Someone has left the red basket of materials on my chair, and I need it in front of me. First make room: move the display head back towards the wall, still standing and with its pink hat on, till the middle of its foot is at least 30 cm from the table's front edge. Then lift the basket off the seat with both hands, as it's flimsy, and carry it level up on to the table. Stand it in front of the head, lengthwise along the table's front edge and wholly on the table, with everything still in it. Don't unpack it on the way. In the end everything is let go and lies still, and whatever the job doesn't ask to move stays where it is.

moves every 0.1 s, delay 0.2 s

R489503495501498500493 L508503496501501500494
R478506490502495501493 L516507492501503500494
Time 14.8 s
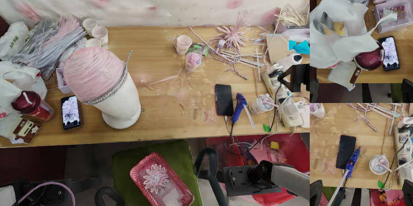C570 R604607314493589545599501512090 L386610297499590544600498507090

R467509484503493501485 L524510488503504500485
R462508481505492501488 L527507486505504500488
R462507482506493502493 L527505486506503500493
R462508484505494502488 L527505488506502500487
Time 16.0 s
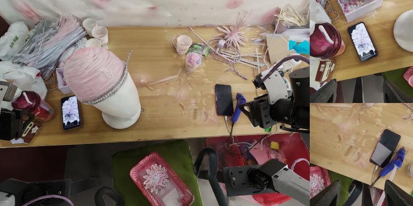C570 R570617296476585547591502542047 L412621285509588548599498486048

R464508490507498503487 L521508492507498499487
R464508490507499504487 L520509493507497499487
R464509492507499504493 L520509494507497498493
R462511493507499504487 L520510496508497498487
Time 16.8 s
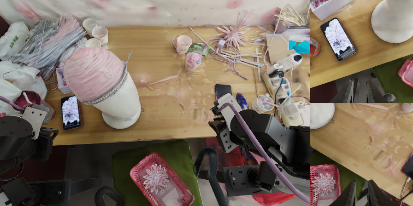C570 R545627284466581548582501557013 L430631276514584552597500475014

R458513495508498506500 L518511501509496496500
R458515496508499506500 L517513503510496496500
R458516496508499507500 L517514504510497496500
R458515497508499508500 L516516505510497497500
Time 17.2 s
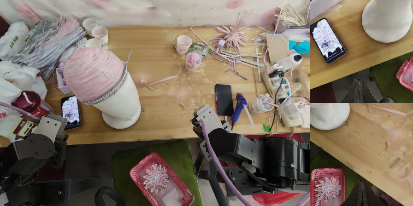C570 R532634279460577550577499563000 L438637273517581556596500472000

R458516498508499508500 L515516506510497496500
R457516499508498508500 L515516507511497495500
R457517499508498508500 L514517508511497495500
R458519500508499509500 L513517509512497495500
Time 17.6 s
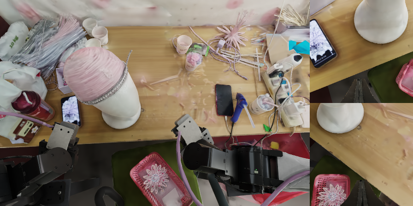C570 R521641277456574551575498566000 L442644272518578560595501470000

R458520500508499509500 L513518511512497494500
R459520501508499509500 L512518512512497494500
R459521502509499509500 L511517513513497493500
R460520503509499510500 L511517513513497493500
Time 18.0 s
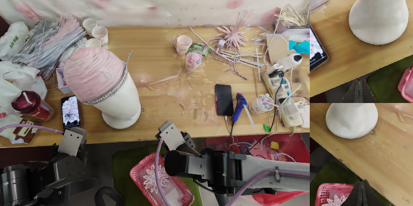C570 R510650276452569553573499568000 L446653273519573565595503469000

R461521503509499509500 L511517513513497493500
R461521503509499509500 L511516514513497493500
R460520502509499510500 L512515514514498492500
R460516502509499510500 L512512514514498492500
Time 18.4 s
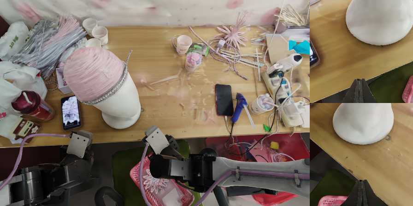C570 R499660276448564556572498569000 L447663275520568571595503470000

R466504502507500510500 L511504512512499492500
R468498502507500510500 L512499511511499492500
R471496501506500510500 L511497510511499492500
R474501501506500508500 L508501509509498495500
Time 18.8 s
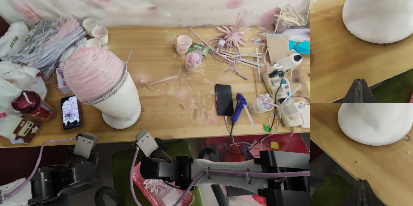C570 R490670276444559559571498570000 L449671277522561576596502471000

R479504500505500505500 L505502508508498496500
R483503500505500504500 L505498508508498495500
R484500500504500504500 L503498506507499496500
R486500499504500504500 L502497505506499497500
